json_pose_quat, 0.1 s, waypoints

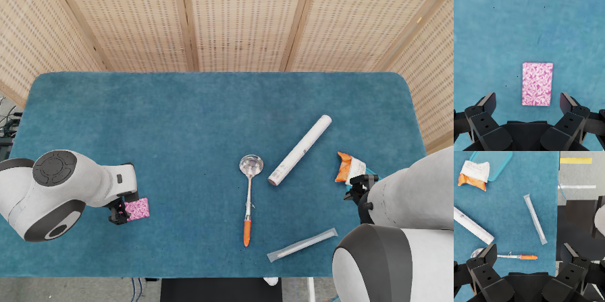R 329 -243 322, 1 -1 -100, -100 -5 -1, 85. L 389 295 88, 4 -3 -100, -95 -31 -3, 85. Camera 243 -3 873, 37 2 -93, 6 -100 0
{"right": {"position": [0.329, -0.243, 0.322], "rotation": [0.001, 0.723, -0.691, 0.007], "gripper": 0.085}, "left": {"position": [0.389, 0.295, 0.088], "rotation": [0.001, -0.809, 0.587, -0.024], "gripper": 0.085}}

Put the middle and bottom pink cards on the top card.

{"left": {"position": [0.371, 0.303, 0.106], "rotation": [-0.004, -0.801, 0.599, -0.003]}}
